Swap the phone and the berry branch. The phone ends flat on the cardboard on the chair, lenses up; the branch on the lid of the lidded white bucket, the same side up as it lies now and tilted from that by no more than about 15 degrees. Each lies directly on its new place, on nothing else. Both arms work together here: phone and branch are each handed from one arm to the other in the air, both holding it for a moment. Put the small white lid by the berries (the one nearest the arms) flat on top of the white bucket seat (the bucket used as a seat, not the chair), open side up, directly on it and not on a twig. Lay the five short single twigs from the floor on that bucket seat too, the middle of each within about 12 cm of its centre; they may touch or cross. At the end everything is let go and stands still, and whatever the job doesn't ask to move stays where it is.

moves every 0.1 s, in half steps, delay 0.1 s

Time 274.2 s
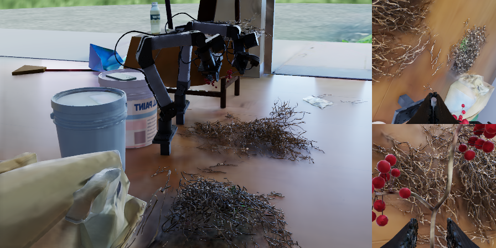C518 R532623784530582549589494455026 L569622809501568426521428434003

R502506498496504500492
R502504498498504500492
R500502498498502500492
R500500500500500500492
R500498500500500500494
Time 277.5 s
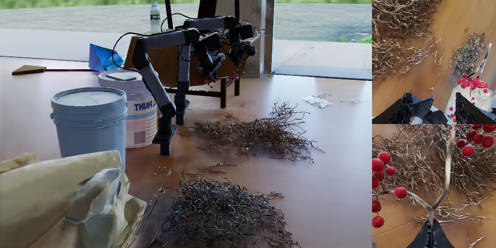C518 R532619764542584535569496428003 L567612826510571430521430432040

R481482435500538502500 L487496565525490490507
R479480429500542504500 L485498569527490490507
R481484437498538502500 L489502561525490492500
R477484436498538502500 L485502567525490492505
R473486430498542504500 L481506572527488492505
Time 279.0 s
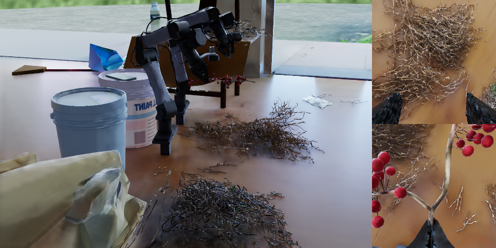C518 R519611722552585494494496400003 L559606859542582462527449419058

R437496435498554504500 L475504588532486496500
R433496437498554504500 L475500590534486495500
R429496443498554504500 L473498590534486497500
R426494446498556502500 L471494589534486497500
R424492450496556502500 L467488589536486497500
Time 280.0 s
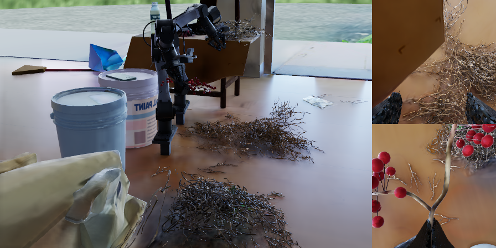C518 R490607700534584458431493428003 L549602887555583497541469414058

R412476481492554501500 L462476583536484495500
R410474483492554501500 L466476583538484493500
R409472487492554501500 L468478585538484493500
R411474489492554501500 L470480585538484493500
R409478491494554500500 L469484587538484493500
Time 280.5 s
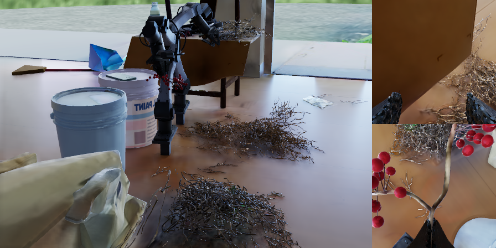C518 R473601696517581444410489457003 L542599899559579516550480416058

R407482491496556500500 L469482587536484493500
R431488493498540500500 L481484568530490496500
R429490495498540500500 L481478568530490496500
R421492494498544500500 L477474570530490496500
R431494495498538502500 L479478564526490496500
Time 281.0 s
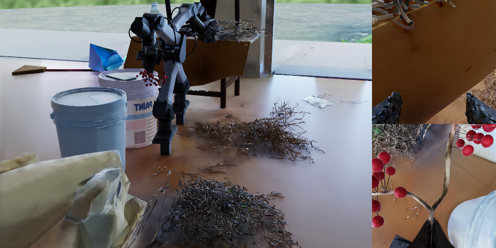C518 R459599696502581441402490482003 L536596909559575531558489419058

R425492496498540502500 L481472564526492498500
R413492495496544504500 L479464568526494498500
R419492494496540504500 L481466562522494498500
R415496492496542504500 L483458569522496500500
R407496493496544504500 L486454573520498502500
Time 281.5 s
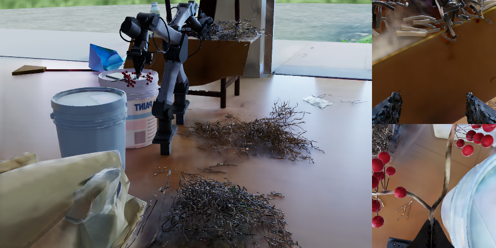C518 R449599696492582443400491501003 L532593915558571540561494421058

R411494493494542506500 L487458569516498503500
R407500495496542506500 L485464567512498503500
R410500499496540506500 L486470559508500505500
R408502501496542506500 L484474557504498506500
R428498498496532506500 L489486541502500506500
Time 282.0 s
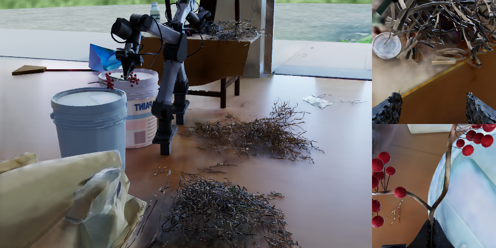C518 R435601697481583448403492524003 L530585927557568546562500422058

R438498499495528508500 L489496535498500506500
R442498500497526508500 L488498533498500506500
R440500503497526508500 L489494537498500506500
R444502500498524506500 L491498535498500506500
R448502500496522506500 L490500531
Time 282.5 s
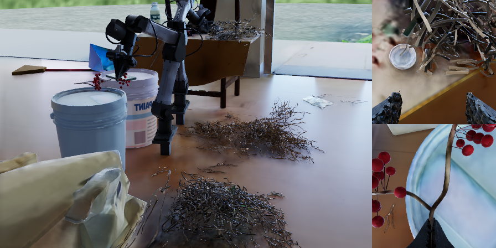C518 R427602697475584451407492535003 L529584931556570545562501421058

R452502502496520506500 L490502527
R454500502497520508500 L490500529
R454502502498518506500 L490500529
R454506502498518506500 L490500531498498504500
R458504501498516506500 L490504527
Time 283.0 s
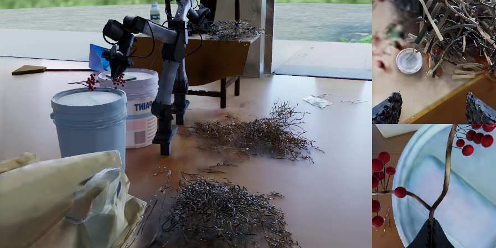C518 R424603698472584453409492540003 L529583933556570545562501421058

R464500501498514506500 L492504523
R470500500498512506500 L491506517
R472500500498512506500 L493504517
R474500500498510506500 L491504519
R474498500498510506500 L491504519
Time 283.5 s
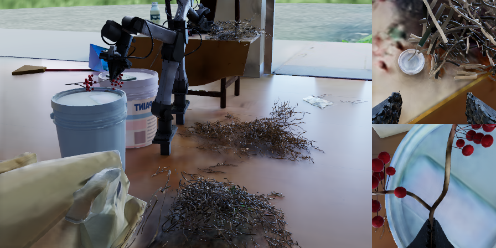C518 R422603698470583453410491542003 L528583935555571544562501421058

R478500500498508506500 L493504517
R484502499498506504500 L497504510
R490504499 L498502504
R496508500
R502508502
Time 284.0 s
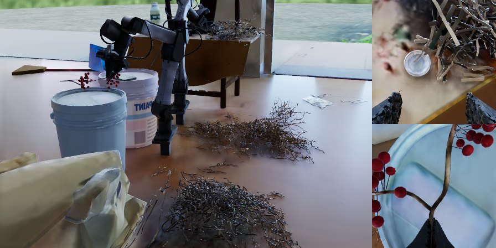C518 R419602698466582453412489545003 L528584936555571544562501421058

R504506502
R504502502
hold
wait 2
R477514508502512498500 L504510522498488502495
R453530516502524496500 L511522541496478504495
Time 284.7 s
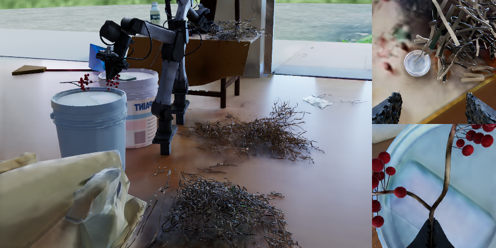C518 R419603698467582454412490546003 L528584936554571544562501422057

R455528513502522496500 L511520541496478502494
R443536512502526496500 L520532555498476502500
R433538511500528498500 L525540564498474500500
R445530510500524498500 L524532556500480500500
R464530503500514500500 L522524550502484500500
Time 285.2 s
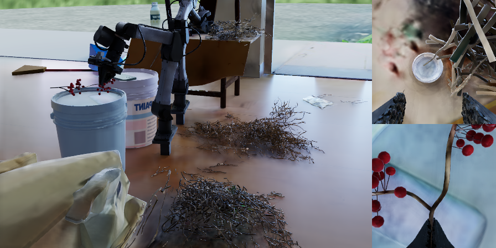C518 R409610702462584462421492561003 L530589942547575547571500430051

R482528495498506502500 L519518545504490498500
R492528497 L521520537504494498500
R496520496 L523524532
R496502496496500506500 L522522528
R500502498 L520518527
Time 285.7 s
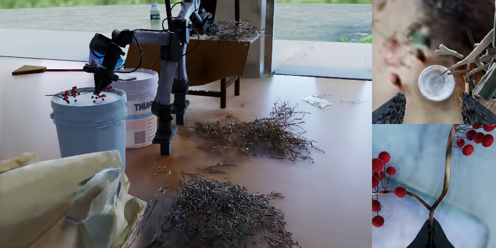C518 R406616702461584462422492563003 L532593946545575549574500432051

R502502500 L518514525
R504504502 L518514523
R506504502 L520516521
R506504504 L519516519
R506504504 L519514517
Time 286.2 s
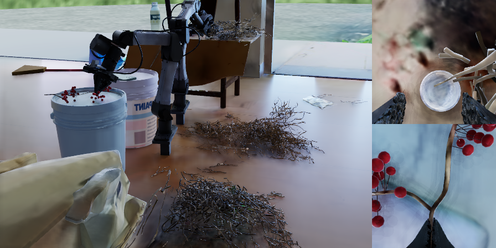C518 R406617701460583462423491563003 L532595948544575550574501433051

R506504504 L519512515
R508504503 L519508515
R508504503 L519506513
R508502503502500498528 L517506511504500498495
R506502504502500498528 L517504509504500498495
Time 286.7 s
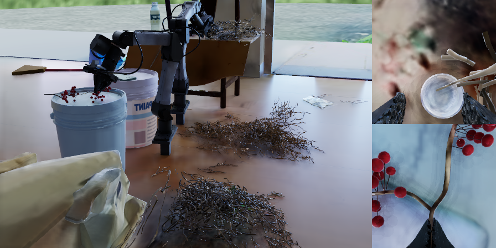C518 R406617701459583462423491563013 L533596949544574550574501433049

R506502504502500498517 L517504507502500498492
R506500502 L515506507502500498492
R506500502 L512504505502500498492
R504500502 L508504503500500498492
L506506500498500500492
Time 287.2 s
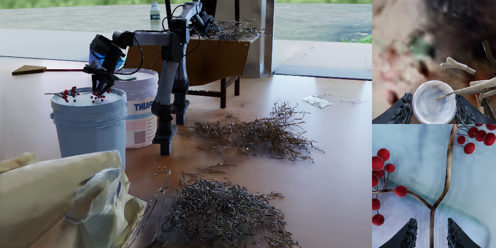C518 R406617702460584462423491563030 L534596950545573552574502433036

L502506496498500500492
L500506496498500500495
R500496498 L500504496496500500495
R504486504 L495492490496500500506
R509476509 L491478485
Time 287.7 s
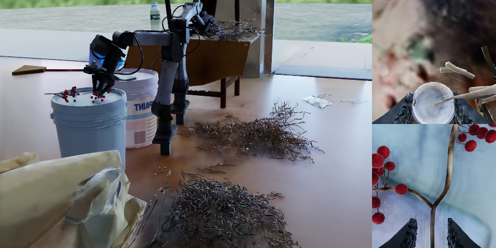C518 R407618702461584463423492563030 L535596951545572552574502433035

R519452519 L484460479
R526428524 L480444475
R524426522 L482448479
R522444520 L485466483
R517466517 L487482487
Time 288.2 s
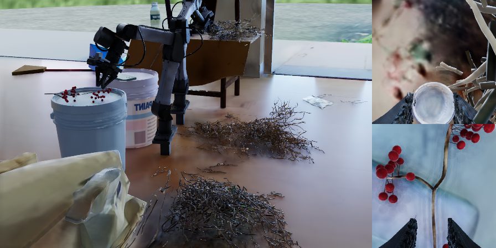C518 R411608706459583462423491564030 L533588947545573552575502433035

R513478513 L489488491
R507478512 L490484495
R505476508 L490480495
R505474508 L490478495
R504474506 L490478497
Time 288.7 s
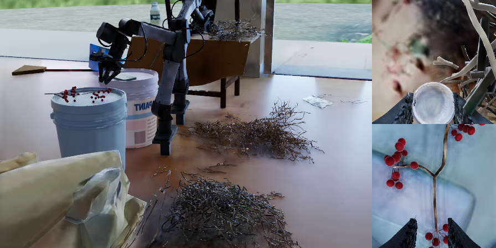C518 R413605708460584464424492564030 L533587946544574551575501433035

R500480504 L490482499
R498486500 L490484501
R498488498 L490488501
R496488496 L490486501
R496486496 L492486501
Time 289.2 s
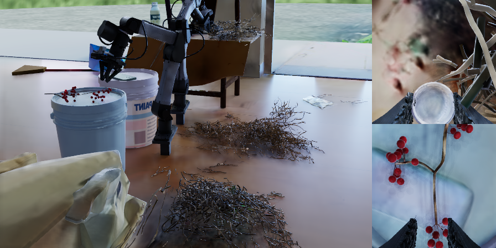C518 R414604709460584464424492564030 L533587946544574550575501434035

R496490496 L492486501
R496496496 L494488500
R498502496 L498492500
R498502496
R500502496
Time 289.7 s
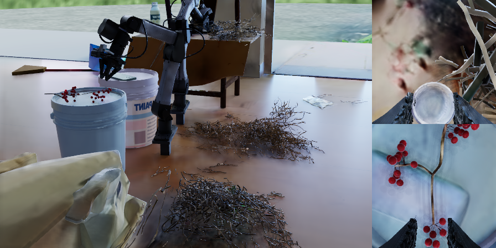C518 R414602709459583463423490563030 L532585946545573551574501433035

R500502496
R498502496
R498502496
hold
hold
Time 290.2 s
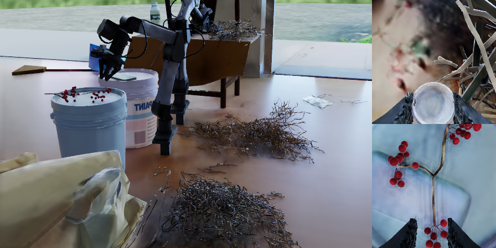C518 R413603708460584463423491563030 L532585946545573551574501433035

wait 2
R525502492502490500500 L494492472502500500500
R551504486504480502500 L488484445506502502500
R573506480504472502500 L484476417508502501500
R569506487504476502500 L484472417510502499500
R572516494506476502500 L487476411510504501500
R570528495510474499500 L497492408506506502500
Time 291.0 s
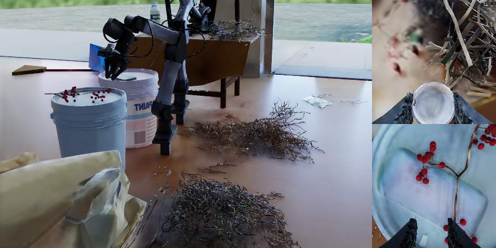C518 R424602704464583457415490551030 L529580934547570553573503432035

R578536492512470499500 L503506404502506504500
R560528497510476499500 L498506424
R556530502510478501500 L500510424500504506500
R554532504512476503500 L504520423498504506500
R564540499512472503500 L511532413497508508500
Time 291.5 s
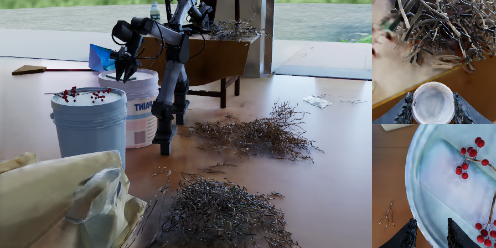C518 R436605700474584453406489534030 L533582917551570549566504425035

R548532504512478503500 L503526430498504506500
R544534505510480503500 L507524435498504506500
R542536505512478505500 L513530439497506508500
R552542504512472505500 L527540430495512510500
R539534505510478505500 L516536449495506508500
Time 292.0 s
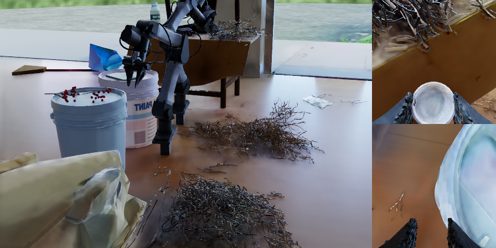C518 R447610699483586452402489516030 L539587902556574539554504416035

R535534505508478505500 L514532451497504510500
R536538503508478505500 L518530448499506510500
R544542499511472507500 L527536436499512510500
R532534500507478508500 L514532453501506508500
R526532498505478510500 L511526455503504508500
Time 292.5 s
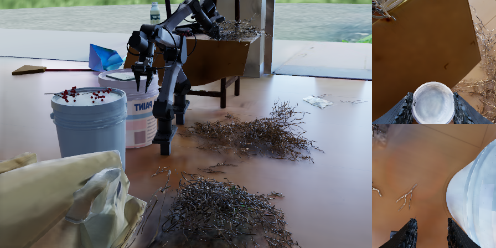C518 R456615698491588454401490500030 L546592890556578528541503409035

R526536496505478510500 L514522451504506506500
R534540493505472510500 L523526436504512506500
R526532494505478508500 L515524455504506506500
R524532494503478510500 L509518455506504504500
R525534492503476510500 L508516449506506502500
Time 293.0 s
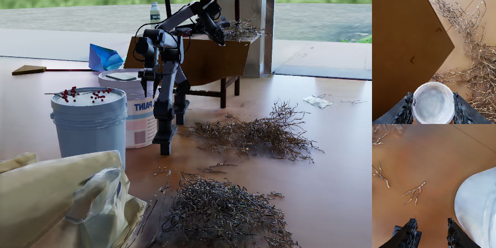C518 R463621697498590457402490483030 L551596875555581519527504404035

R531544492505470510500 L509522433506512504500
R522536494503478508500 L504520454506506502500
R522536494503476508500 L496518454506504500500
R526538494503474508500 L492516448506508498500
R534544493505470508500 L489516431506514498500
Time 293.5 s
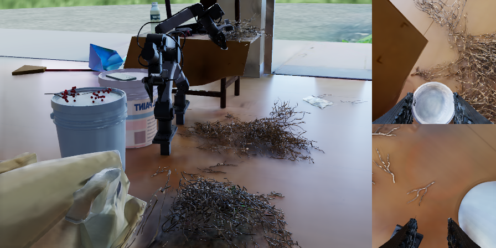C518 R470627696504592460406489466030 L553600859555583510510505401035

R528538496503476508500 L488510453506508496500
R528538494502476506500 L481506457504506494500
R530542494502474506500 L472506454503508492500
R536548495504470506500 L465506438503516492500
R530544496504474506500 L471504458503510492500
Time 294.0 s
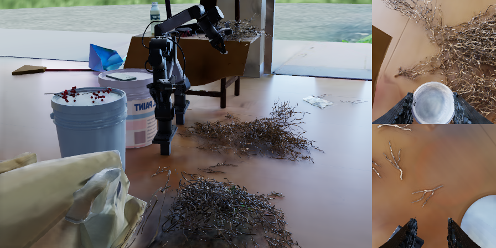C518 R477633696509593464414489451030 L548602843556583499492503400035

R530546496504474506500 L465504465501508492500
R534548497504472504500 L459506463501510492500
R542554499506466504500 L448504450499518492500
R532544500506474504500 L462502473501508492500
R536546499506472502500 L460502479499508492500
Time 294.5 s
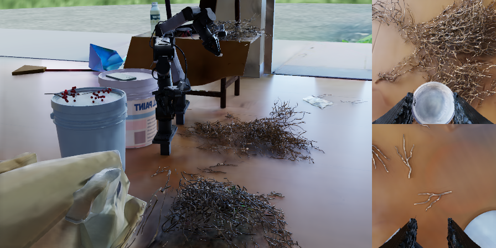C518 R482639696513594469423490438030 L541602830556581487476500403035

R540550501506470502500 L456502477499512492500
R547558506506466502500 L445502466499518492500
R551562508508464501500 L441498464497520492500
R551560508506462500500 L441498466497520492500
R549558506506462500500 L444494470497518490500
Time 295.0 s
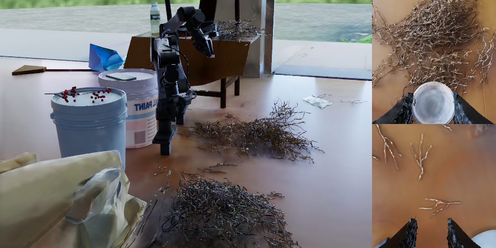C518 R490646696518595475436492423030 L529601819552580472457497410035

R549558508506462500500 L444492474495518490500
R549556510506462500500 L444488476495516488500
R549558514506462500500 L446486474493516488500
R547556516504462502500 L444484474493516488500
R545554517504464502500 L446484472493516488500
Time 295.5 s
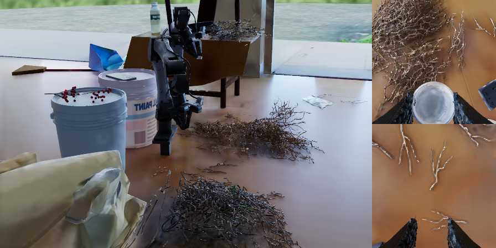C518 R500656697522596484457495410030 L511601808544579457435494424035

R543554517504464500500 L444484470493516488500
R531544516504472500500 L467486483493508488500
R529544518504472500500 L467486485493508488500
R534544521504470502500 L459488485491508489500
R538550525506466502500 L442488478491516489500
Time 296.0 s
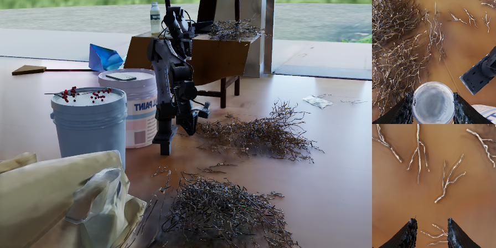C518 R506661698524596488472495404030 L498600803537578450425494435035

R530546524506472502500 L459490483493510488500
R526544524506472502500 L461492485493508488500
R528544526504470502500 L453494484491508489500
R534550529506464502500 L438498481491512489500
R526546530506470502500 L457496483491508491500
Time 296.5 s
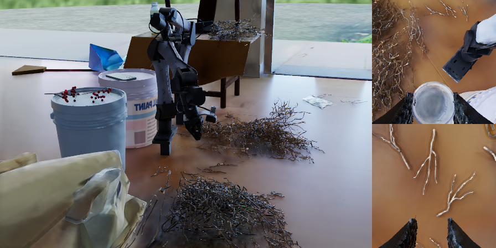C518 R513667700525597494489497401030 L483602799529578445415495448035

R524546530506470502500 L457498485489506491500
R525546532506470502500 L449496488487508491500
R531552536506466502500 L431500485487512491500
R523546532506470502500 L449500484487506491500
R521546535506470502500 L449502486485506493500
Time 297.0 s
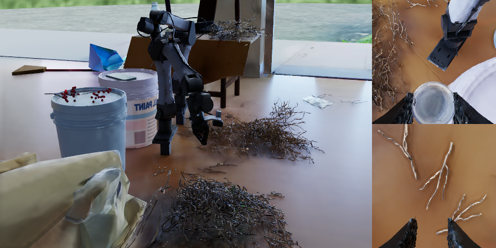C518 R519673702525597500507498400030 L469606798525579444409499459035

R523548534504468502500 L445502488483508493500
R525554540506466504500 L433508491483510493500
R519550539506472504500 L445510488485506491500
R515550535506476502500 L457514491485504491500
R511548535504478502500 L467514494485502491500
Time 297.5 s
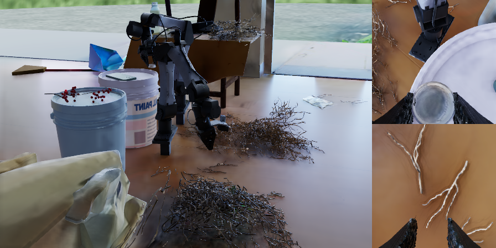C518 R525680705525597504524498403030 L455609798519578440405499469035

R509548535506480502500 L472514496487502491500
R507544536506482504500 L478514496487500491500
R504538532506484504500 L483514493487500491500
R500534532506486504500 L488512495487498491500
R498532532506488504500 L492508495487498491500
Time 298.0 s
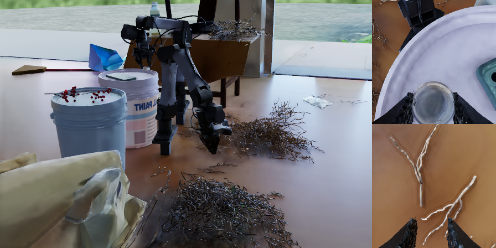C518 R528685706525597506532498405030 L449612799517577439404500473035

R496530532506488504500 L491508493487498491500
R495532535506490504500 L494508494487498491500
R493532535508490503500 L494508494487500491500
R491530535508490505500 L496506494489498491500
R488524533508492505500 L501504492489498491500
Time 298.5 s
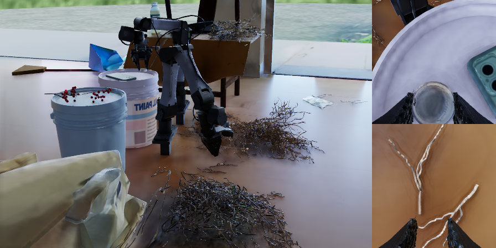C518 R529687707525597507535498406030 L446614799516577439403500475035

R488520531506494506500 L505502492487496491500
R488518529506494504500 L508498493487496493500
R486518529506494506500 L510498493487496491500
R486518531508494505500 L510498493487496491500
R486516527508496505500 L508496493489498493500
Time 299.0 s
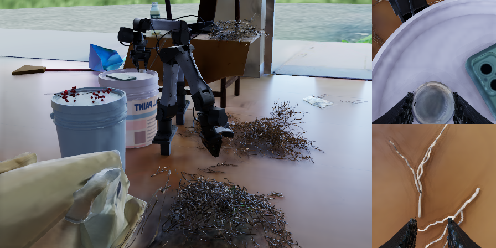C518 R529688708524597508537499407030 L446615799518576437403502474035

R489510519506498504500 L508494493492498495500
R493506511 L506494496494498496500
R496502506 L504496498
hold
hold
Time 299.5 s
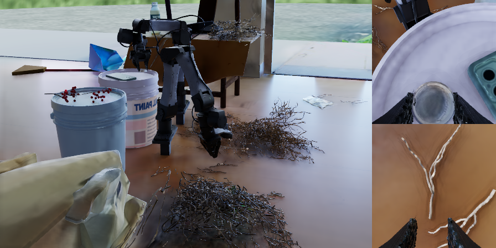C518 R528689710523597510537500407030 L447614798520573435404502473035

hold
hold
R509526507 L502508502
R519552513500498500500 L504514504
R519558511 L502522502
R518546497 L502524502
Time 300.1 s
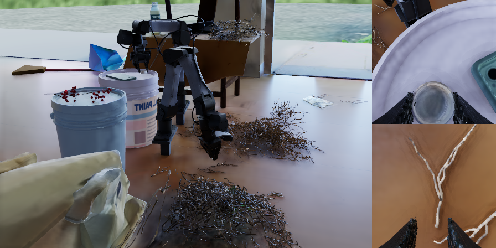C518 R528696714519597514541505409030 L447617798522573436404505473035

R521526480493506492500 L500518500498500506500
R520518476491506493500 L500510500497500508500
R517512483494506494500 L498500500497500508500
R513508485496506494500 L500500500499500508500
R511508487496506496500 L500502500
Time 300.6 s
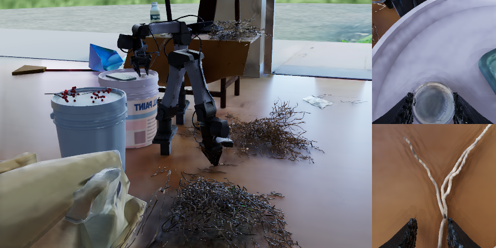C518 R529700713521597512541503409030 L447620798522573435404505473035

R507508489496506496500 L500506502
R505508492498506496500 L500504502
R505508492498506498500 L500504502
R507506489498506498500 L500504502
R507506491498506498500 L500504502
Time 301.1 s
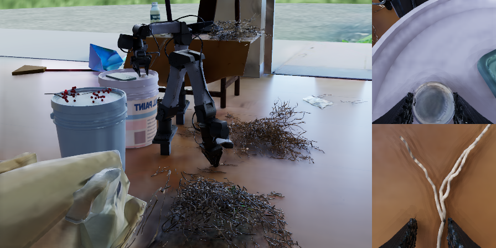C518 R529701713522597512541502409030 L447620798521572434404503473035

R507506491498506498495 L502504504502500502517
R505506492498506498495 L500504504502502502517
R505506492498504498492 L500504504502502502512
R504506494498504500492 L498504504
R502504496500504500492 L498504504
